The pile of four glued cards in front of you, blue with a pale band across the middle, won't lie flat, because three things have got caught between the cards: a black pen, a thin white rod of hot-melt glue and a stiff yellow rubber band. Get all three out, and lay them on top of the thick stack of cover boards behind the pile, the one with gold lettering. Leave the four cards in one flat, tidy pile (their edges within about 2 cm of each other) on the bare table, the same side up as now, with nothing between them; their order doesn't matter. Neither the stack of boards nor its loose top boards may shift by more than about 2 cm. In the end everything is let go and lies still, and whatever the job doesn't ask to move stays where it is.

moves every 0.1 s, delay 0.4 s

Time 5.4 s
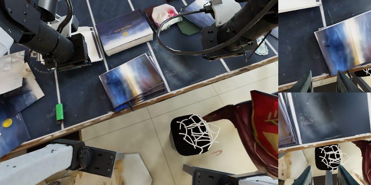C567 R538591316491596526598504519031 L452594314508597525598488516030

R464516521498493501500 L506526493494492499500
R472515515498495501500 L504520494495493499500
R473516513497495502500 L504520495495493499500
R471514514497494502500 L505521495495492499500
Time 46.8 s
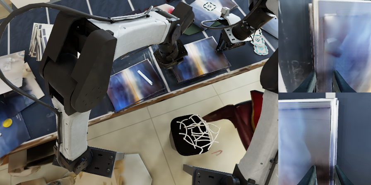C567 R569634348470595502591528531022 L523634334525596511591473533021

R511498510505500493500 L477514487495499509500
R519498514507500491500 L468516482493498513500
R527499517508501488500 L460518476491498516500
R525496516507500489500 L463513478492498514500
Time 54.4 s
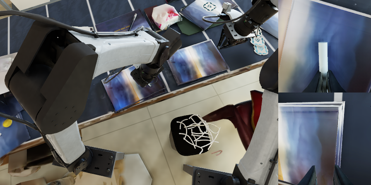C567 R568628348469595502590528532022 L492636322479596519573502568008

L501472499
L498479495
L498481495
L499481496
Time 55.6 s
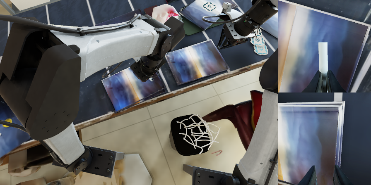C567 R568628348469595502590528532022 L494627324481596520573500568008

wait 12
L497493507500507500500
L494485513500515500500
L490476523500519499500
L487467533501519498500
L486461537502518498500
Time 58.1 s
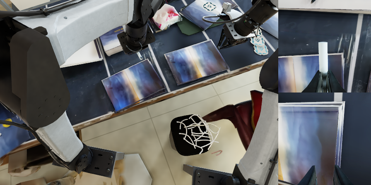C567 R568628348469595502590528532022 L486613344491596527592498538008

L482501542500520500500
L483503542500520500500
L482506541499521500500
L483508538499520500500
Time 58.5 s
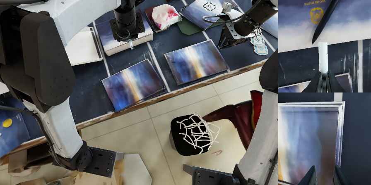C567 R568628348469595502590528532022 L479614357494596527598500521008

L485515532499522500500
L487521526499525500500
L493521516499527500500
L497518511500528499500
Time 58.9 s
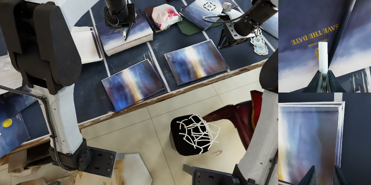C567 R568628348469595502590528532022 L474616370499596527600500503008

L500509508502520498500
L501503508503513498500
L500503506502506498514
L498503505501503498513
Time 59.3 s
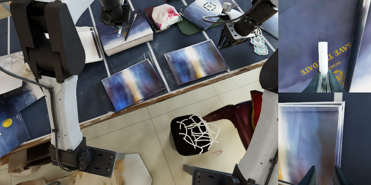C567 R568628348469595502590528532022 L470622375503597523598502480008

L498504504501501498509
L497504504
L497504504
L498503502
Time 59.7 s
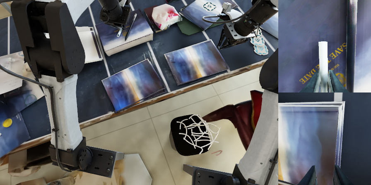C567 R568628348469595502590528532022 L471622376506597524595502469020

L499498501
L501494500
R492500498501499499508 L500485495499500500509
R483499495501498498508 L499477490499500500509
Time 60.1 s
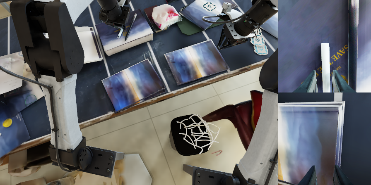C567 R568628348469595502590528532022 L470622377508596526595500469020

R473497492502498497505 L496476476498495499506
R466483497507497495500 L494476464498491498500
R465472503511498494500 L493474456498488498500
R465474503511498494500 L494472459501485497500
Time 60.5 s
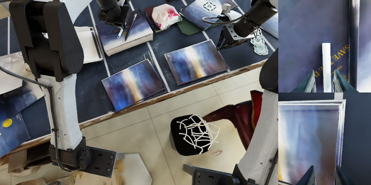C567 R567632346468595497590531531029 L470622376508597524595500469029

R468479503510499494500 L496475463502484496500
R472482502509500494500 L496482462501484496500
R471482502509500494500 L496486461500483496500
R470481501509500494500 L497488460500483496500
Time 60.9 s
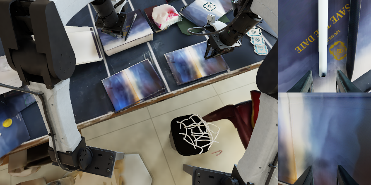C567 R554632341470595495589530536029 L467621363507598517597498476029

R470480501509500495500 L497487461501483497500
R469479501509501495500 L497487461501483497500
R469480501509501495500 L497488461501483497500
R469481501509501495500 L497489461500484497500
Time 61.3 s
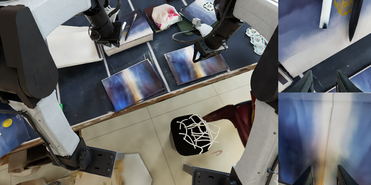C567 R543633337473596495588527538029 L465621348507599514599495491029

R468481500509500495500 L497491460499484496500
R468481500509501496500 L498492459499484496500
R469480500510501496500 L498493458499484497500
R469480500510501496500 L497495457498484497500
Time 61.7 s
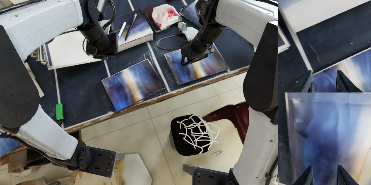C567 R531632334476597495588524540029 L462621335506599512600493506029

R468480500510501496500 L497498458498484497500
R469481501509501496500 L497501460498484497500
R479482504509501497500 L498499472499488498500
R483483505509502498500 L500503481499489498500
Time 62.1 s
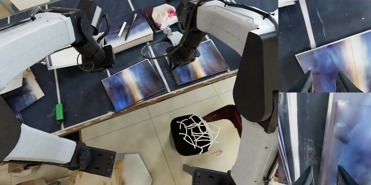C567 R520632330479598496588521543029 L460621322508599510597490521029

R486483507509502498500 L501507487499490498500
R486484506509501498500 L500511485499490499500
R485484505508500498500 L500509487499490499500
R486484505508500498500 L500504492501491499500
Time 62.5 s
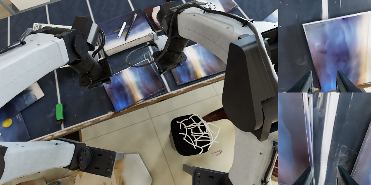C567 R511632327481598497587518545029 L459623312509599508594489533029

R489484507508501499500 L501502495502493499500
R494484509508502499500 L501499496502495499500
R495486510508502499500 L501499497502496499500
R496488510508501499500 L501500499502497500500
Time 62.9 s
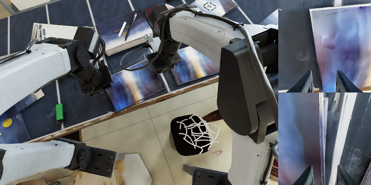C567 R507632325483598497588517545029 L459628307510599505591489541029

R495489509508501500500 L501502499
R494491508507500500500 L500503499
R496491508507501500500 L500502498
R496489508507501500500 L500500498
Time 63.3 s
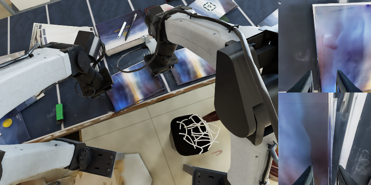C567 R505632325483599498588516545029 L459630307511599506589488543029

R497489508507501499500 L500499497
R498488508506500499500 L500498497
R498488508506500499500 L499499497
R499488509506500499500 L499499496
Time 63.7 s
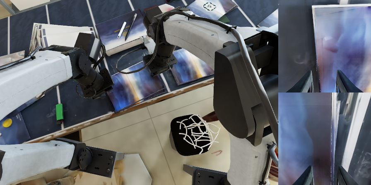C567 R504633325483599499588516545029 L459631307511599507589487544029

R498488508506500500500 L500499496
R498488508506500501500 L500498497
R498488506505500501500 L500498498
R499491504503500501500 L499498498
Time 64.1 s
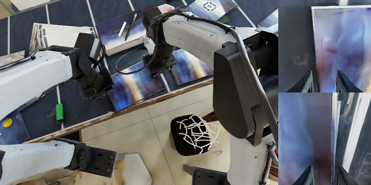C567 R504633325484599500588514545029 L459631307511599508589487544029

R499497501 L499498499
R500501500 L499498499
hold
hold
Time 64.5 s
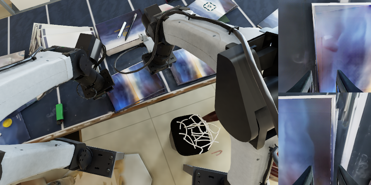C567 R504630327483598505588513546029 L459631307511599507588487545029

hold
hold
hold
hold
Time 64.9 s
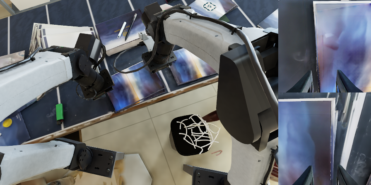C567 R504630327483598505588513546029 L459631306511599507588487545029

R500502500
R501503499
R501503499
R501503498
R501503499
R501503499
R501503499
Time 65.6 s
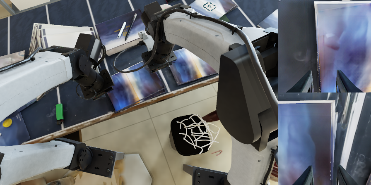C567 R504630327483598505588513546029 L459631306510599507588488545029

R500503499
R500509500 L501505501
R500513500 L501510500
R500516501 L501513500
R500513500 L500513499
R500513499 L500514499
R501514498 L500515499
R501515498 L500517498
R501516498 L500517497
R501515498 L500515498
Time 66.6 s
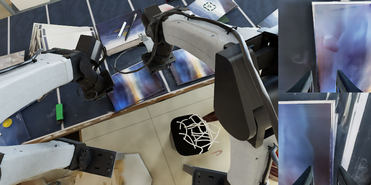C567 R503632328483598505588513546029 L460632307511599509589486544029

R501513498 L499514498
R501510498 L499511498
R501508498 L499510498
R501507498 L499509497
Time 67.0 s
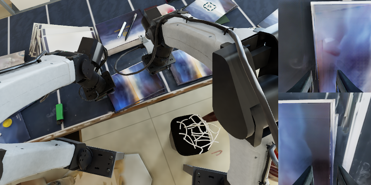C567 R503635328483598505588513546029 L460635307511599508589487544029

R501507498 L499509497
R501507497 L499509496
R501506497 L499509496
R501504498 L499507496
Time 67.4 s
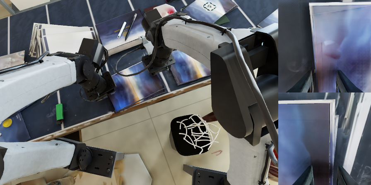C567 R503636328483598505588513546029 L460636307511599509589486544029

R501503499 L499505497
R501503499 L499504497
R501503499 L499504497
R495502495499499501492 L505503502500500498495
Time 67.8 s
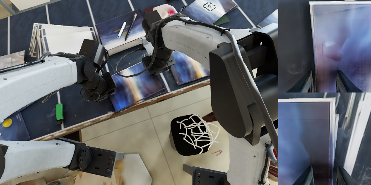C567 R503637328483598505588513546029 L460637307511599509589486544029

R489502492497498504492 L510502507502500496495
R482501488496498506495 L518499513504501493493
R476501485495497508500 L524497519506502490500
R471500482494496510500 L528494524509502488500
R466499479493495512500 L533491528511503486500
R466498479493495513500 L532489528511503485500
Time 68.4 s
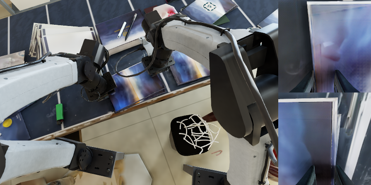C567 R503636328482598504588514545024 L460637307511599509588486545024

R467497479492495514500 L532487528511503484500
R467490483492495517500 L530483527513503482500
R468483486493496520500 L528478527514503479500
R469475489493496523500 L526472526516504477500
R470467492493496525500 L524465525517504476500
R470462491494495524500 L525460526518505477500
R469457491495494522500 L525459526517506480500
